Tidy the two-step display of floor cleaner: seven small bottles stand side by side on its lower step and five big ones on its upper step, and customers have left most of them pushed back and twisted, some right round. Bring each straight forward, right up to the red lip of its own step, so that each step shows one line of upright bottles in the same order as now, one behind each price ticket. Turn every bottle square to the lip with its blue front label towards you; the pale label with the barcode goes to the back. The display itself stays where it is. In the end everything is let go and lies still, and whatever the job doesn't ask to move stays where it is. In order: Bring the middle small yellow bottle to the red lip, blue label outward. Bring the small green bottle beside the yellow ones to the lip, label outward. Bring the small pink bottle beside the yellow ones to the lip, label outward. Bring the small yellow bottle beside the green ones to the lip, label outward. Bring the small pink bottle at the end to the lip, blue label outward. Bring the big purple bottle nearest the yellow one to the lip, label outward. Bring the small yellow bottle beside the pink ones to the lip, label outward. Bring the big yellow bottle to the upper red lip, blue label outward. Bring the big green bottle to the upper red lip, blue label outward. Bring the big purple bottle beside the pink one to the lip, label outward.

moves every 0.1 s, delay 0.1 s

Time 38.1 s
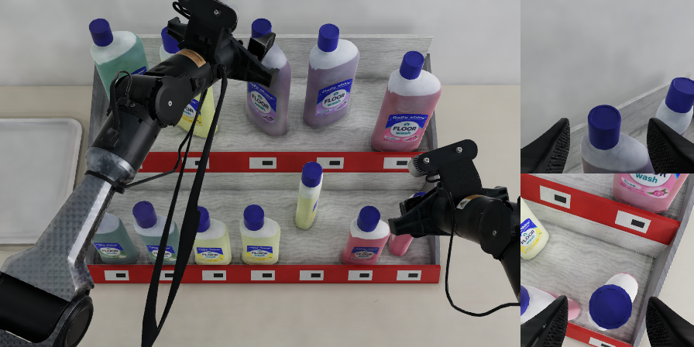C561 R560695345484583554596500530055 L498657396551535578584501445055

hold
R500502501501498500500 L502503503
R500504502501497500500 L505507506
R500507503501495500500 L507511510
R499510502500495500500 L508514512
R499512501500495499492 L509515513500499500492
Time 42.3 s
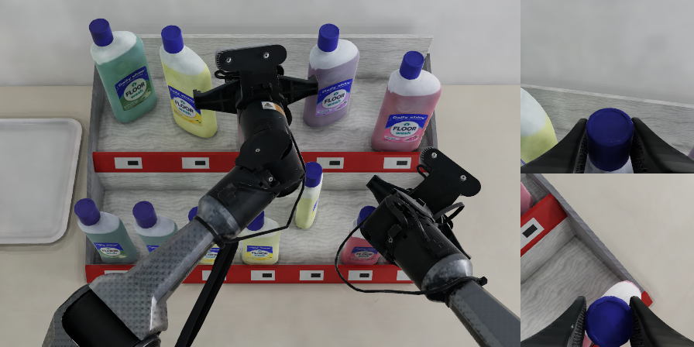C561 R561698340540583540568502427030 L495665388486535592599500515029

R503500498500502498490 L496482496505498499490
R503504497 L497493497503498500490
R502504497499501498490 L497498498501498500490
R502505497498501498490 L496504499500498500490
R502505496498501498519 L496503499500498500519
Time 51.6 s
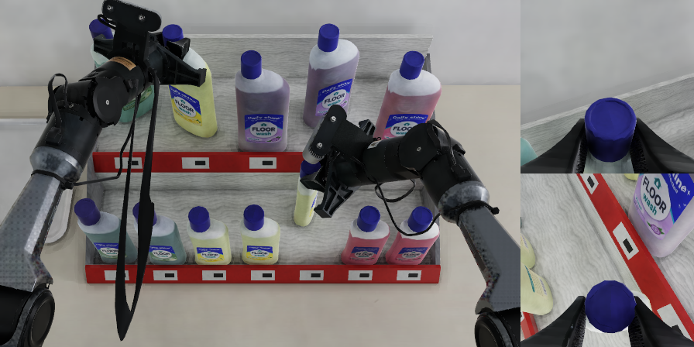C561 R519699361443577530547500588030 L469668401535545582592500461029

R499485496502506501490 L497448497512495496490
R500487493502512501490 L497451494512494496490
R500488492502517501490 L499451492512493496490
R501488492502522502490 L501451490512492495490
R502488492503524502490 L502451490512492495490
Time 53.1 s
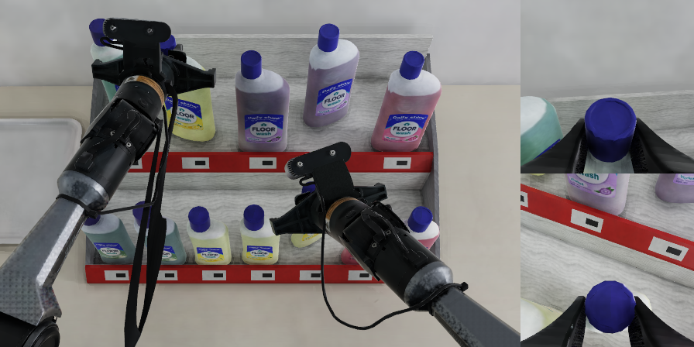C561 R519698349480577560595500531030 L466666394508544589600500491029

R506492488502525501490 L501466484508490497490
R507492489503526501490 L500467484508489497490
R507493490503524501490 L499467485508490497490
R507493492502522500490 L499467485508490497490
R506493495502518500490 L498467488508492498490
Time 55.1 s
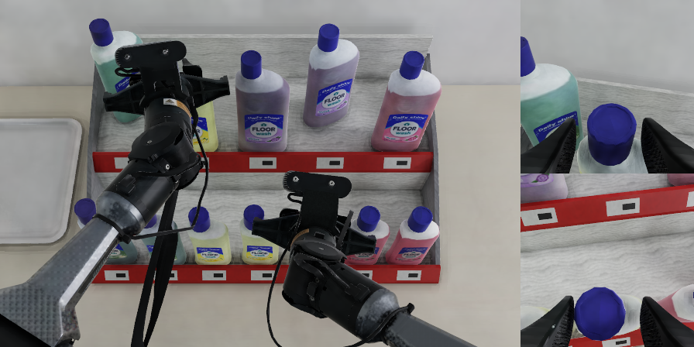C561 R520699341510577563599501483047 L466667387486542590599499516047

R497487489500501499509 L505488485499500501509
R494477483 L506480478
R493468480 L505476473
R495473485 L502484480
R497483492 L500494489
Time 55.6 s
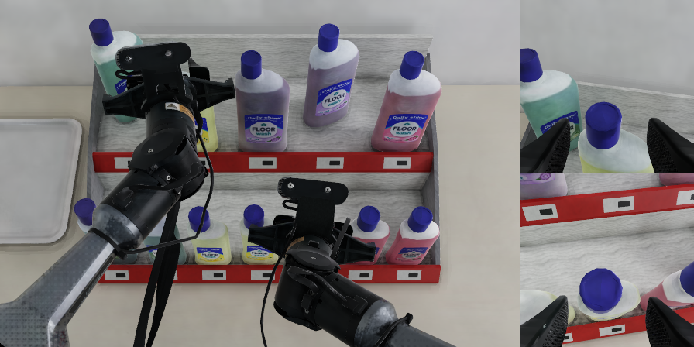C561 R519694336513577563598498482055 L468659380486541590599499515055

R498491497 L499502496
R499494498 L499506499
R499494499 L500506499
R499494499 L500506499
R499494499 L500505499
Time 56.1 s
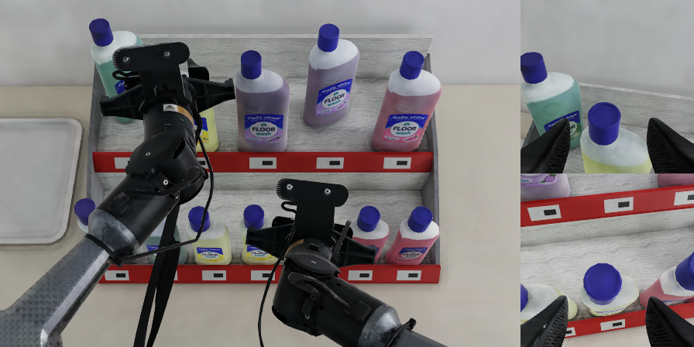C561 R519693335513577563598499482055 L468657379486541590599499515055

R499496499 L500504500
R500498500 L500503500
hold
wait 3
R501494507503497499500 L497496502499499500500
R501489513506494499500 L493493503497499500500
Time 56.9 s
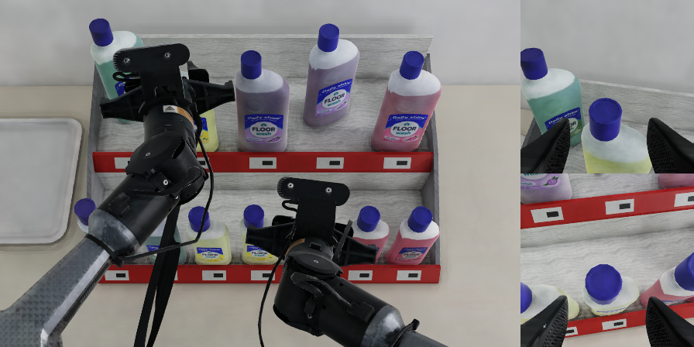C561 R518691334512577563598500483055 L468658378486543589599500516055

R503481524509493499500 L487490507497499500500
R506476534510492499500 L483489509497499499500
R507473539511492498500 L479490512497498499500
R504480529508493499500 L484493509
R504481529507494499500 L485495509498499500500
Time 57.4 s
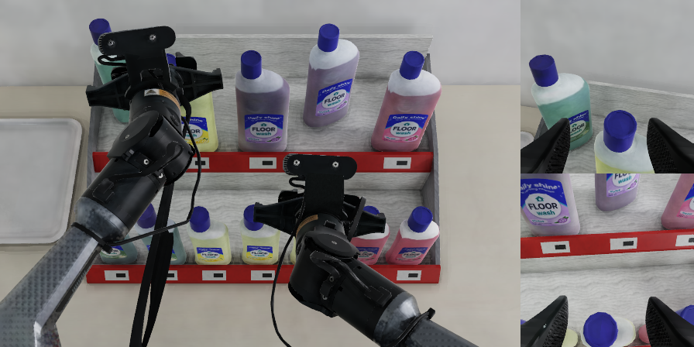C561 R520684344507570571600500491055 L464655380486547587599500516055

R504480533507494499500 L484495511498499500500
R505476538508493499500 L480495513498499499500
R503486529505495499500 L484495510
R503488529505495499500 L484496510499499499500
R503487533505494500500 L484497512499499499500
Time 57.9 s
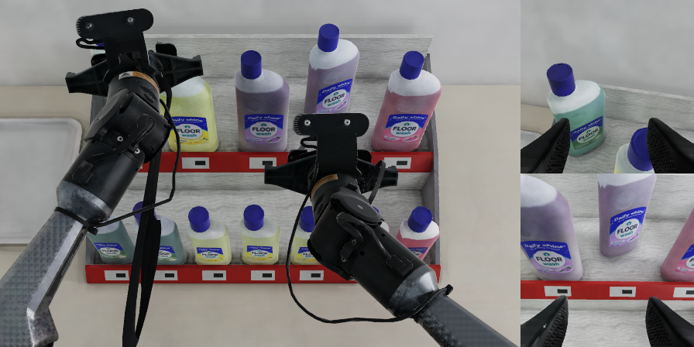C561 R523674356502563578600500498055 L458655384485550585599501517055

R504484539506494500500 L481497514498499499500
R502489529504495500500 L485497511
R502489529504495500500 L485499511
R502487533505494500500 L484499512499499500500
R504483540507494500500 L482499515
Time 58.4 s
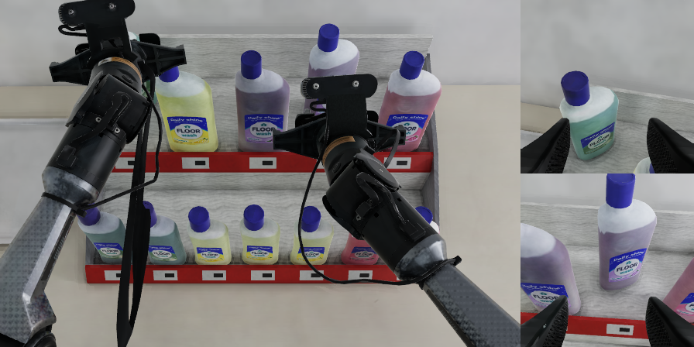C561 R524668368497558581600500504055 L452655388484553583598501518055

R502489530505495500500 L486498511500499499500
R502490530505495500500 L487500511499499499500
R502491530505494501500 L488501511
R502491531506494501500 L488502511499499499500
R502492528506495501500 L488502510
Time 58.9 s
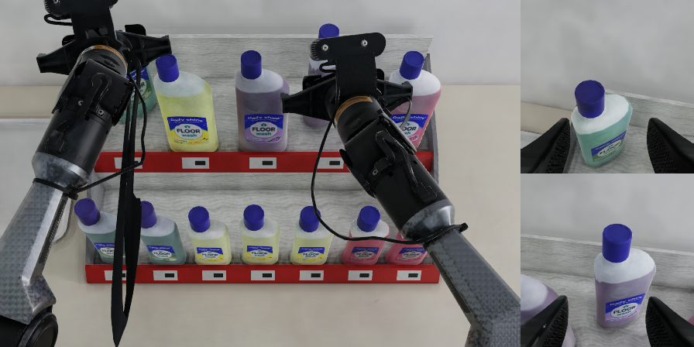C561 R526662380491552585599500511055 L447657392484556581598501519055

R501493524505496501500 L490500509
R500497517504497501500 L493498507
R500498515503497501500 L494498506
R500499514503498501500 L495498506500499499500
R501499515504498501500 L495498506
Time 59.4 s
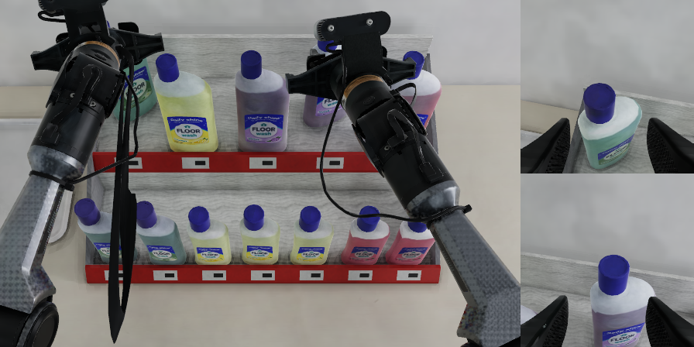C561 R526659386487548587599500515055 L444658394483557580598501520055

R501499514504498501500 L494499506
R501499514504497501500 L494499505
R501499514504497501500 L494499505
R501499513504498501500 L495498505
R501500510 L496497505
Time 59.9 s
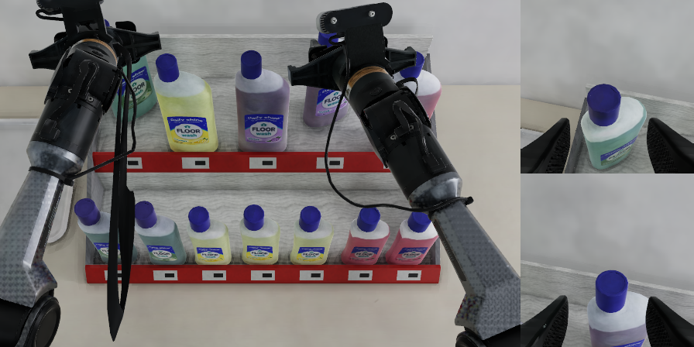C561 R526659390484545588598500518055 L443660395483558579598501520055

R501500507 L497497505
R501500506 L498496505
R501501506 L498495504
R501501506 L498494504
R501502505 L498494504
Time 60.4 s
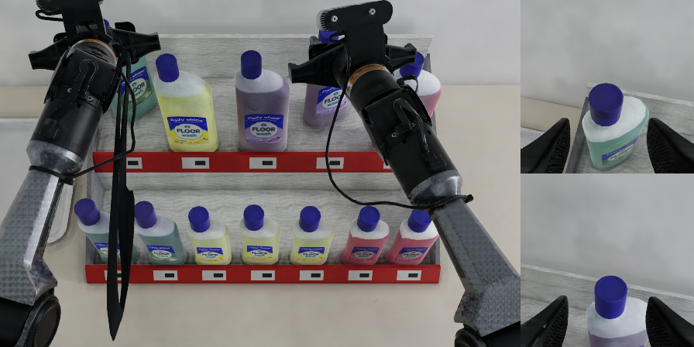C561 R526658392483544588598500519055 L443660395483559579598501521055

R501501504 L499495503
R500501502 L500496502
L500498502
hold
hold
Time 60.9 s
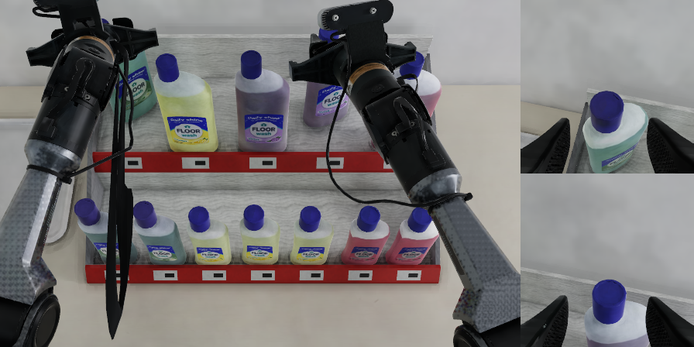C561 R527659393482543589598500519055 L442659396483557580598500521055

hold
hold
R499504504 L499504503
R499507508 L499507507499499500500
R498511512 L498512512499498500500
R498513515 L497515514
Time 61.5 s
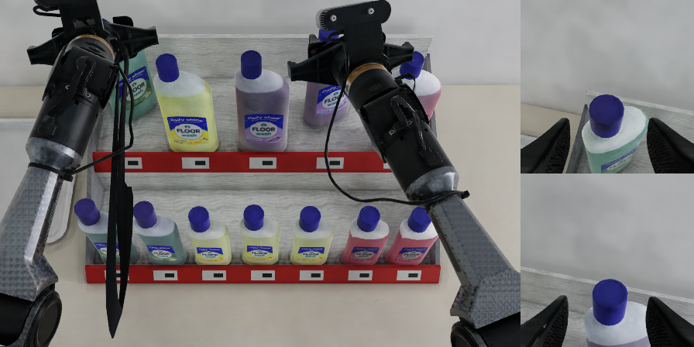C561 R526660394482543588598500520055 L442660398483557580598500521055

R497513516500500500493 L495517514499497500492
R497513516500500500493 L494517514499497500492
R498509513500500500495 L495512512
R499506510 L495508509
R500501506501500500460 L496503505500499500460
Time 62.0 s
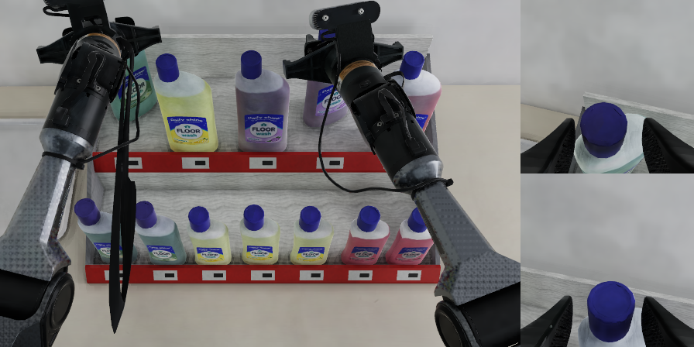C561 R525667400483544588598500519049 L441667404482558579597500523048

R500498502501500500460 L498500502501499500460
R500497501501500500466 L499499500501499501467
R500497500501500500471 L500499500500500501471
R500496500501500500471 L500499500500500500471
R500496500501500500471 L500499500500500501471
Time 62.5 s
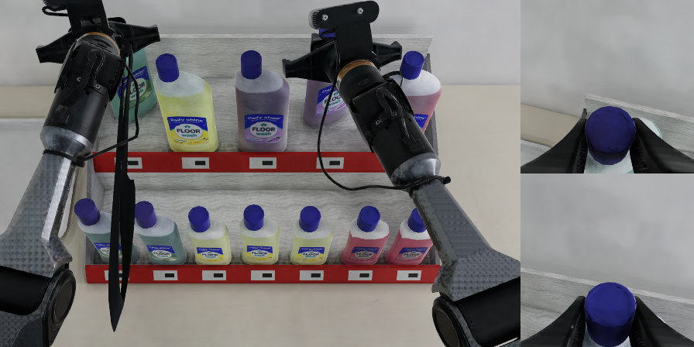C561 R525668401483544588598500519030 L440668404481558579597500523029

R499481500505499501490 L500486500504500500490
R498466500508498502490 L501472501507501500490
R498456499510498502490 L502463500509501500490
R497446498512498502490 L502453500511502500490
R498449496511499503490 L502454497510505500490
R498452493511500503490 L502456494510507500490
R498456489510503503490 L504458489511513499490
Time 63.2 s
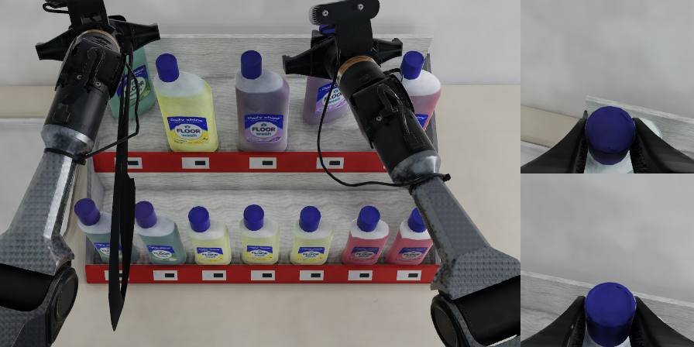C561 R525667402483545588598500519030 L441667405482559579598501522029

R498459485510505502490 L503457485512517498490
R499459481509508502490 L503457482512520499490
R498459479509509502490 L504456481513522499490
R498459477509511503490 L504457480513523500490
R500461477508512503490 L502458479513523500490
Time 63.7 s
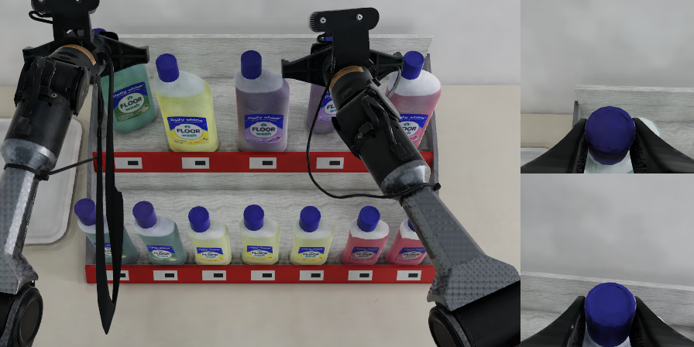C561 R527668398493545589600500507030 L441667399498560580600501502029

R502464477508512502490 L502461479512522499490
R503467477507512502490 L501464480511522500490
R503468478507512501490 L501466481510520499490
R504469479507512501490 L502468482510518499490
R505468482507509501490 L503469484509514498490
